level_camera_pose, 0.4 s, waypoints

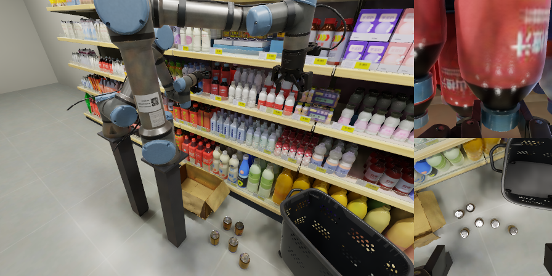R 313 245 684, 14 99 10, 57 0 -82, 88. L 4 312 1356, 56 -6 82, -83 0 56, 33. Camera 1298, 0 54 84, 100 0 0
R578561421514599510557500418088 L501578589556494582417500556033

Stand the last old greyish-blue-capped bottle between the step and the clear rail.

R578561421514598510557500418087 L501584589556493582417500556000
